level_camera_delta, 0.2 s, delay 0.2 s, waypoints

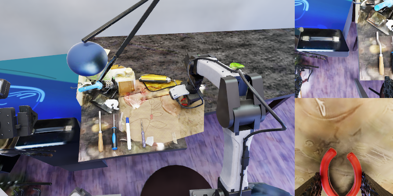R 196 691 431, 0 100 -3, -30 3 95, 44. L -343 397 192, -9 82 57, 99 4 10, 94. Camera 709, 0 84 54, 100 0 0

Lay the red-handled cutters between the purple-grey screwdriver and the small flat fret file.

R500504500500499500494 L500501500499500500500
